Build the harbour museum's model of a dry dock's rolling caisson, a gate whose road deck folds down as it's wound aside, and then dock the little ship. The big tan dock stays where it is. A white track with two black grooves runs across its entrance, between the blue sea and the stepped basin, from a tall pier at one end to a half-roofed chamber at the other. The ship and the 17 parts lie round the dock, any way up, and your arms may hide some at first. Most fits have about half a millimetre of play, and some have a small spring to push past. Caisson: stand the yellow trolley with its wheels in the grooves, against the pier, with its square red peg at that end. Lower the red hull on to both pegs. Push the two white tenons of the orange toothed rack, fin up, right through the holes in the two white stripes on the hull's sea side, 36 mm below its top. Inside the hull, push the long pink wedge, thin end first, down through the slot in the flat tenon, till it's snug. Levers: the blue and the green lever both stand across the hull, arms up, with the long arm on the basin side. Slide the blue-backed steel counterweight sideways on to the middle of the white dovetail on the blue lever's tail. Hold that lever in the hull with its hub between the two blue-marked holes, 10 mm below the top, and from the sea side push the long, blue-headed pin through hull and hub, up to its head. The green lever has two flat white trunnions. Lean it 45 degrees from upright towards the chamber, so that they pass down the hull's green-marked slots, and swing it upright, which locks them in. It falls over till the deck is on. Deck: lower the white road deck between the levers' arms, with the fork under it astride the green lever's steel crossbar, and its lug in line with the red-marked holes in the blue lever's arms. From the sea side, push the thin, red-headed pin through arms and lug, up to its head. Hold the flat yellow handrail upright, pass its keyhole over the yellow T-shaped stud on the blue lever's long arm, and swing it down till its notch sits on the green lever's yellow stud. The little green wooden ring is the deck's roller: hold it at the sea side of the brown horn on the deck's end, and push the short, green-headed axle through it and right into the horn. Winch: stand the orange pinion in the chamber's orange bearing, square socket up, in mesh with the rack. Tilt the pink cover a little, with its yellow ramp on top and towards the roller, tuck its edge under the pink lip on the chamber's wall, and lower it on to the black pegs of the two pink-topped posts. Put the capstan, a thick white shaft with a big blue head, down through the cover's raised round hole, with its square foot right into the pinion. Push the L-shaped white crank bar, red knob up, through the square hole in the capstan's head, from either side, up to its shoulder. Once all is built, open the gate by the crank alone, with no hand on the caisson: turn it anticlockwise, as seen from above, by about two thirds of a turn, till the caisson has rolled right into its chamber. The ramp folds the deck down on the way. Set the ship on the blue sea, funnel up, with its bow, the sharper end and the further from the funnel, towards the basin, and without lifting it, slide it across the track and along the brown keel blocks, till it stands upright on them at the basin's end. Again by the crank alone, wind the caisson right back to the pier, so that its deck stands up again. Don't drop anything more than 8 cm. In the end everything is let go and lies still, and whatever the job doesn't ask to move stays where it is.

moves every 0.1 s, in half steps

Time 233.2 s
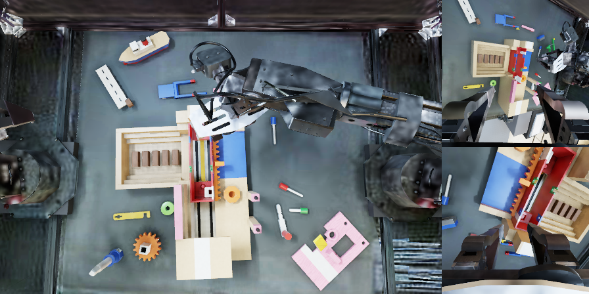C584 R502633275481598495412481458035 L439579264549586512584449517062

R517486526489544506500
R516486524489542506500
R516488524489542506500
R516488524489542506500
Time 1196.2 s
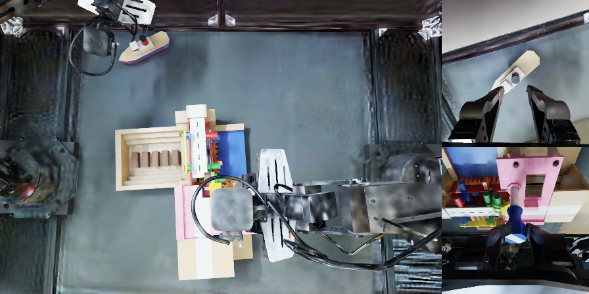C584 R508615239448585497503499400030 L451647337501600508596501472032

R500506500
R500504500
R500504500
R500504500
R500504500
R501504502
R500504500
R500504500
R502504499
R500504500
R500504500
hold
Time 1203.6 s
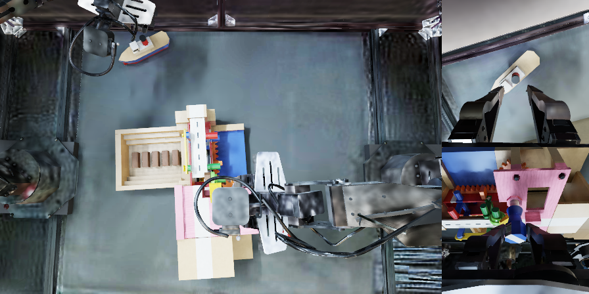C584 R508624239448585498503499400030 L451647337501600508596501472032

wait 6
R500504500
R500508500
R500512500
R500512500
R500514500
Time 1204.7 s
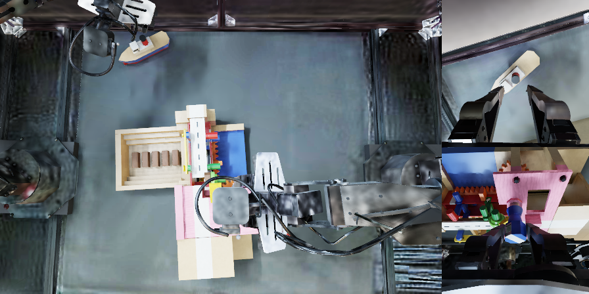C584 R508626239448585498503499400030 L451647337501600508596501472032

R500516500
R500516500
R500516500
R500512500
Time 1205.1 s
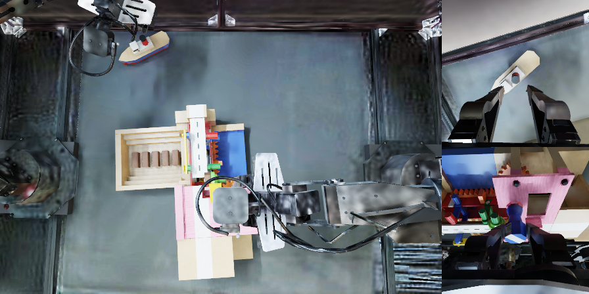C584 R508628239447585497503499400030 L451647337501600508596501472032

R498506501
R500506500
R500504500
R500504500
R500504500
R500504500
R501504502
R500504500
R500504500
R501504502
R500504500
hold
R501504502
R501504502
hold
R500504500
hold
R500504500
R500502500500500500516
R500500500500500500516
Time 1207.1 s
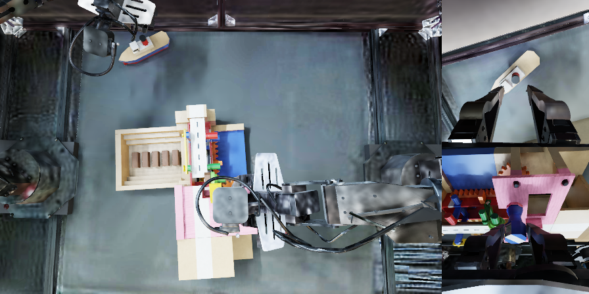C584 R507628239448585498503499400037 L451647337501600508596501472032

R500500500500500500513
R500494500
R499494498
R500494500
R500494500
R499494498
R499494498
R500492500
R499492498
R500492500
R500492500
R499492498
R499492498
R500492500
R499492498
R500492500
R502494499
R499492498
R500492500
R508482497 L495478497503496497500
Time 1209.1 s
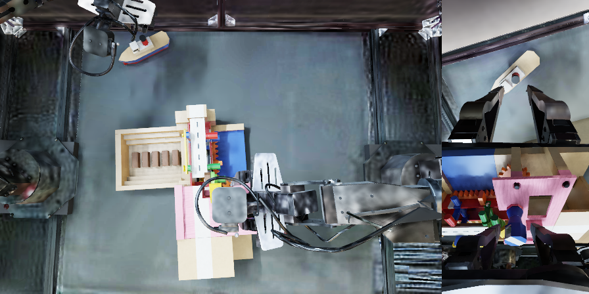C584 R508629239448585498503499400044 L451647337501600508596501472032

R515470499 L491458497504490494500
R519462500 L482436491506484494500
R519454500 L477420489508482491500
R516458499 L478430486508484491500
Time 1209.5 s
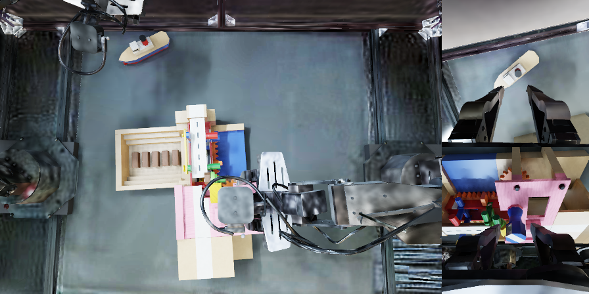C584 R510626239449586498503500400044 L448636336505599512598498480032

R519462500499498504500 L474432486508482491500
R522464501501496502500 L473428482508480491500
R523466501 L472428480506482492500
R527478497504490499500 L469428477505482490500
